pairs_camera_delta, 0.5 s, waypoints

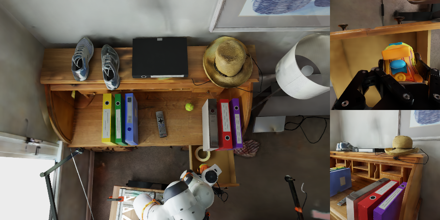R 280 460 1532, 9 29 95, -99 -9 12, 68. Camera 1794, 0 -25 -97

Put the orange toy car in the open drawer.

position x=+24 y=+22 z=+128 rotation rx=-4.0 ry=-0.7 rz=-3.5 grip=-40
